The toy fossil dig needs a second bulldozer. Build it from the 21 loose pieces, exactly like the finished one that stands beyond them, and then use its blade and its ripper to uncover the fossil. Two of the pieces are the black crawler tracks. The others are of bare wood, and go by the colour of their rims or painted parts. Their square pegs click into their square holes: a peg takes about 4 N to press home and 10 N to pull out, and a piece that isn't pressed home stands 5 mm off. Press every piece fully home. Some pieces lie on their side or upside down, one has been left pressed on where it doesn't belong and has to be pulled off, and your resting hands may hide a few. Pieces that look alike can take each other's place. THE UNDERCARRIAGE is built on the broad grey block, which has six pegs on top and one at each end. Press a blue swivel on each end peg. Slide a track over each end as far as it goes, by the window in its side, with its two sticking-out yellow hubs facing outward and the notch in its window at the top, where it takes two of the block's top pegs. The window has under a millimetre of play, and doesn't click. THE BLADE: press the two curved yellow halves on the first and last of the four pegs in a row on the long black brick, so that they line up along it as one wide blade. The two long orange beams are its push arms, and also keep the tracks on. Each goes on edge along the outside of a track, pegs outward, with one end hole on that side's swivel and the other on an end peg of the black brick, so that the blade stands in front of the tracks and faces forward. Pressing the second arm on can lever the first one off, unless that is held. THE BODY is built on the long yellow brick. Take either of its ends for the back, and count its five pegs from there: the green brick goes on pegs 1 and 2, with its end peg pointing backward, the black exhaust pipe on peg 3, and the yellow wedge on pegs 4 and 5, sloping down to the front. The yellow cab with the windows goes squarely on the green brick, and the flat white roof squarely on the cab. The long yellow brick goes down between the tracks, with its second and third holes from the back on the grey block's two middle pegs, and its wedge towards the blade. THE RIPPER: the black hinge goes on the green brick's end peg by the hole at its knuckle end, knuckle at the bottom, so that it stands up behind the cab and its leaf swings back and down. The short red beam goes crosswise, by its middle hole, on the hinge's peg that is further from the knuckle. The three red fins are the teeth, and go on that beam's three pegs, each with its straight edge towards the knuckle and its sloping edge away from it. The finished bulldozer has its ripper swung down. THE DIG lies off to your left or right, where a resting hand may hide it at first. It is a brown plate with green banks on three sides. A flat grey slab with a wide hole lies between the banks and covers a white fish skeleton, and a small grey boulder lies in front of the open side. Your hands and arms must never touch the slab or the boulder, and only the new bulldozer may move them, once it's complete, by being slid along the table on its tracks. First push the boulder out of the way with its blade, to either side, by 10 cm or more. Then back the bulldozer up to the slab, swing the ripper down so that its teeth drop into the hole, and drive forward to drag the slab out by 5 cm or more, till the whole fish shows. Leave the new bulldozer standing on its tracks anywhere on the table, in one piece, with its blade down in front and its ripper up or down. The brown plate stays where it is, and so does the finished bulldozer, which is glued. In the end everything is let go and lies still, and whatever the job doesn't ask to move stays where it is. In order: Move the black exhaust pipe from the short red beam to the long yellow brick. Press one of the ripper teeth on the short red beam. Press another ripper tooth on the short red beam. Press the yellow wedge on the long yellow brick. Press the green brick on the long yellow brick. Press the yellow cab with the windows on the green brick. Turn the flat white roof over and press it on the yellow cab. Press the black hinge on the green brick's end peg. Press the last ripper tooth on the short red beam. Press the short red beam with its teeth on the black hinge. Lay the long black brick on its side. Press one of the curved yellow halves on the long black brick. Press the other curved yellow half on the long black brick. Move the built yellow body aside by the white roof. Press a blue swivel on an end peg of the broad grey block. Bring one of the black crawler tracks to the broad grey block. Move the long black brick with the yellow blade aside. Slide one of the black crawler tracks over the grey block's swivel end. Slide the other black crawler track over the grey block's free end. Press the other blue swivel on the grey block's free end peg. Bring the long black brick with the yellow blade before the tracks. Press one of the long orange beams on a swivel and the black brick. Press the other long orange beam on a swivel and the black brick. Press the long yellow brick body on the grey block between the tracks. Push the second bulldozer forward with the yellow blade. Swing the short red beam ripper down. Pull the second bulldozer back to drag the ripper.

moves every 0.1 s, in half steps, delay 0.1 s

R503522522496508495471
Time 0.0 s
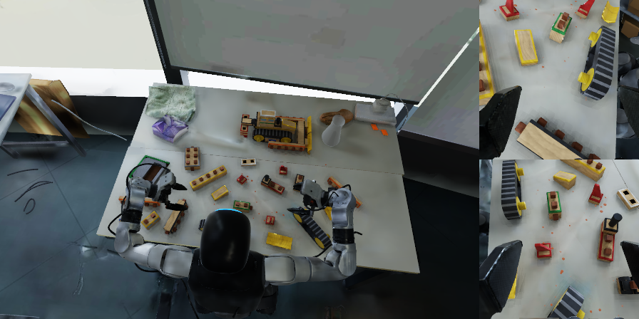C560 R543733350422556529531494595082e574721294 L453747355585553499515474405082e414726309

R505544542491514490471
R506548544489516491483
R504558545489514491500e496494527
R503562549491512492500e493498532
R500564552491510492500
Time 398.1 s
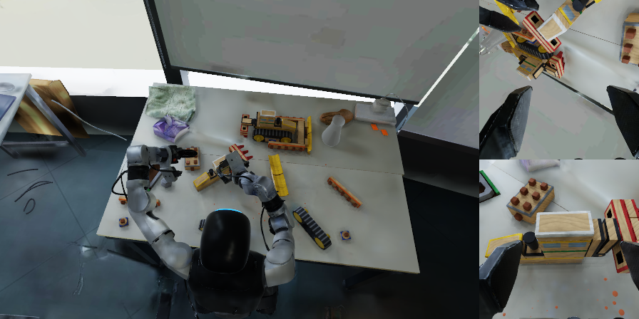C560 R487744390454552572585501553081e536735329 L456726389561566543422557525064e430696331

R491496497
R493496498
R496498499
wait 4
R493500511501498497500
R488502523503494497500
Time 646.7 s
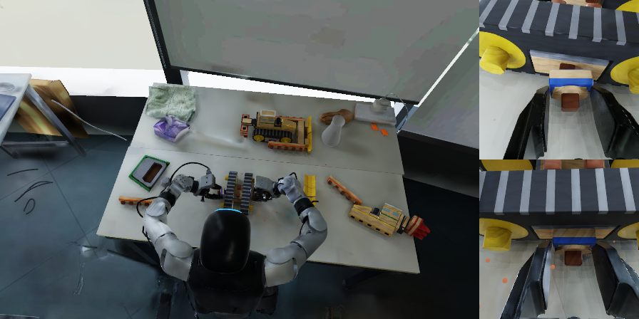C560 R512771369428569510513500599031e559726321 L484772372585552500501498400031e433728331

R495496497 L498470526510494497490
R495496497 L496476527508494498490
R495496497 L498482526510494497490
R497496499 L498480528510506497490
R496496499 L500474527510520497490
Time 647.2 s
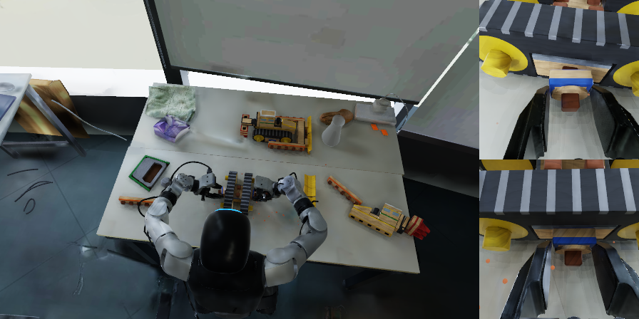C560 R512771369428569510513500599031e559726321 L484772372585552498500497400031e435729332

R495496497 L498476526510520499490
R493496498 L495478525512512498490
R493494498 L497478518511502496490
R493496498 L497478518511496496490
R495496497 L500478515510494497490
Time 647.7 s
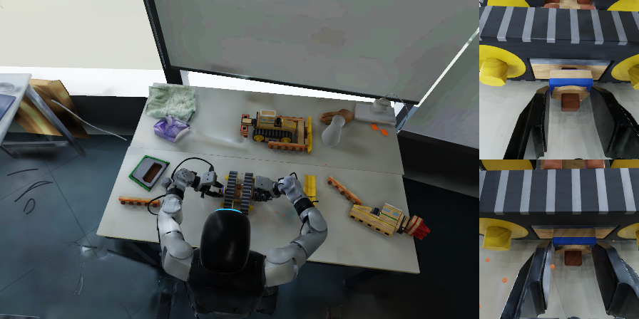C560 R513771369429569510514500599031e559726321 L485772372585552488487497401031e444731335

R497496499 L504480518510494497490
R497496499 L502480518510496497490
R497496499 L502480520510496497490
R497496499 L502480520510498497490
R497496499 L502480520510498497490
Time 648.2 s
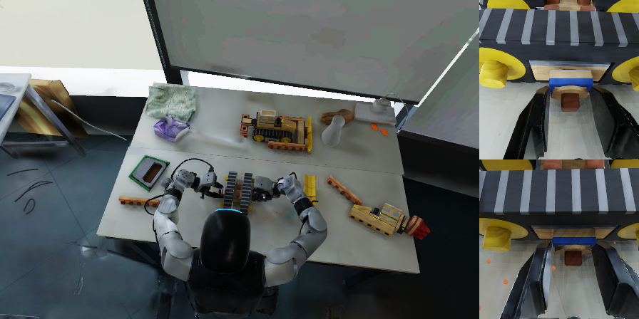C560 R512771368428569510513500599031e559726321 L485772372585552489489498401031e441730334

R497496499 L500478521510496497490
R496496499 L500478521508496498490
R496496499 L500478519508496498490
R497496499 L500480521509496495490
R496496499 L500478521509496495490
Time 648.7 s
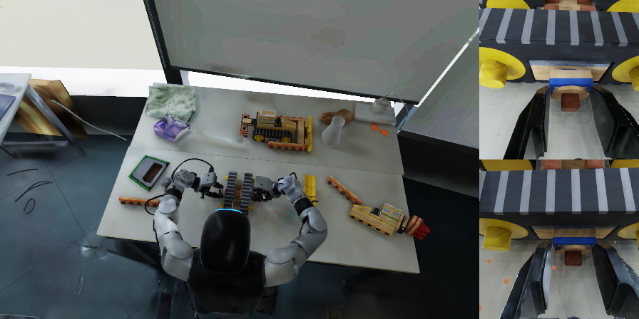C560 R512771368428569509513500599031e559726321 L485772372584552489488498401031e441730334

R496496501 L501478523510496497490
R496496499 L500478521510494497490
R496496499 L500478521508494498490
R496496499 L500478521509496495490
R496496499 L500480521509496495490
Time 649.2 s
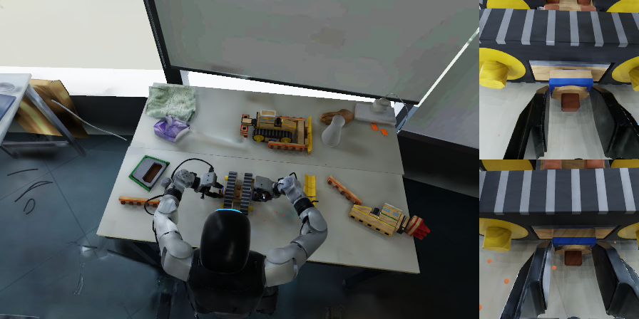C560 R512771368428569509513500599031e559726321 L485772372585552489488498401031e441730334

R496496501 L500478521509496495490
R496496501 L500478521508496498490
R496496501 L500478521508496498490
R498498501 L498484520507496496490
R500500500500500500490 L497488518507498496490
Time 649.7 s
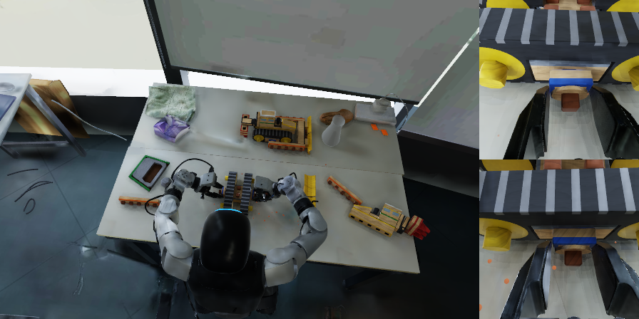C560 R512771368428569509513500599031e559726321 L485772372585552488488498401031e441730334

R487494498501496504490 L512482517510500493490
R472486497502494508490 L525476513510502491490
R460480492504490511490 L536472507509506489490
R449474491503486516490 L544468505509508489490
R442468489504484520490 L549464503509510482490
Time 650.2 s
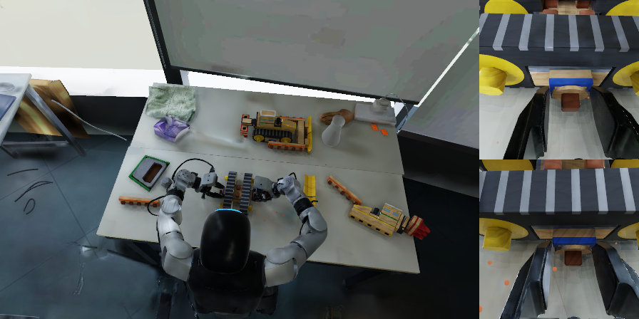C560 R512771368428569509513500599031e559726321 L486772371585551487486498401031e443731335

R431464487505482523490 L559460500510514478490
R433464488507482523490 L558460502512510479490
R433464488507482521490 L555460501512506484490
R435466487507482521490 L555462501512508484490
R437468487507482521490 L557464501509512482490
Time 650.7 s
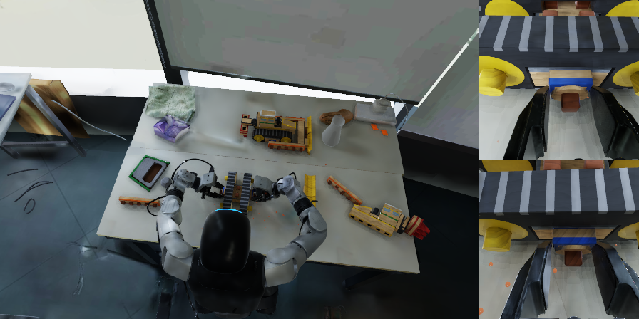C560 R512770368428569509514501599031e559726321 L486772371586550488487498401031e443731334

R458476493507486515490 L538470509510508486490
R472484497505490509490 L523476514510502491490
R478488497504492507490 L519478513508500493490
R487492498503494503490 L509480516509498495490
R496496499503496501490 L503484516508496498490
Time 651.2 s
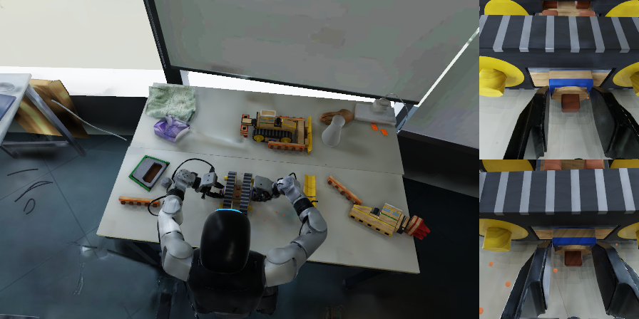C560 R512771368428569509514501599030e559726321 L486772371586550487486498401031e444732335

R502498499502498499490 L497486518508496499490
R506500500501500497490 L493488519506494500490
R511502501 L490490520507494502490
R513504502501502496490 L486490521507494502490
R518506503500504494490 L482492523508492504490
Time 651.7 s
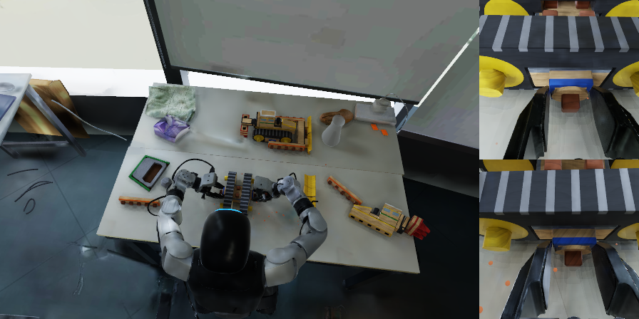C560 R512771368428569509513500599030e559726321 L486772371586550487486499401031e444731335

R522508503499506492490 L478492524506490504490
R525508505498506492490 L476494523506490504490
R525510505498506492490 L476494523506490504490
R525508505498506492490 L478494524506490504490
R525508505498506492490 L478492522506490504490
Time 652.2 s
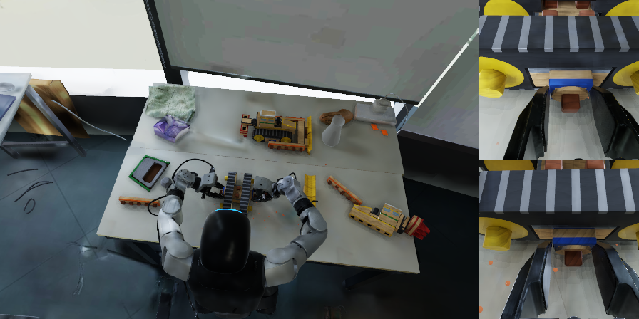C560 R512771368428569509513500599030e559726321 L486772371585550487486499401031e444731335

R522508503498506492490 L478492522506490504490
R524508503498506494490 L478494522506490504490
R524508503498506494490 L478494522506490504490
R525508505500506494490 L478492522506490504490
R524508503498506492490 L478492522506490504490
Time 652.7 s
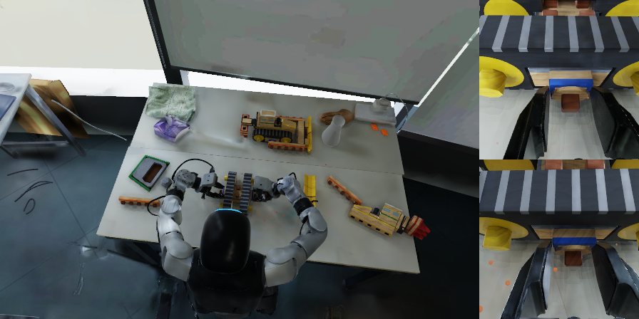C560 R512771368428569509513500599030e559726321 L486772371585551487486499401031e444731335

R524508503498506492490 L478492524506490504490
R525510505498506492490 L478494524506492504490e501494504
R525508505498506492490 L478494524506492504490
R522508503498506494490 L476492524506490504490
R522508503498506494490 L476492523506490504490
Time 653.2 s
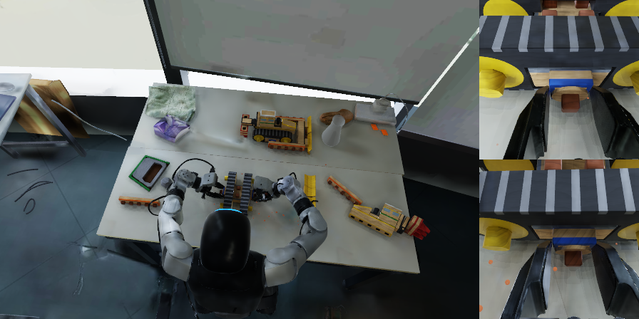C560 R512771368428569509513500599030e559726321 L486772371585551487485499401031e444731335

R522508503498506494490 L478492522506490504490
R522508503498506492490 L478492522506490504490
R522508503498506494490 L478494522505490503490
R522508503498506494490 L478492522505490503490
R522508503500506494490 L476492524506490504490
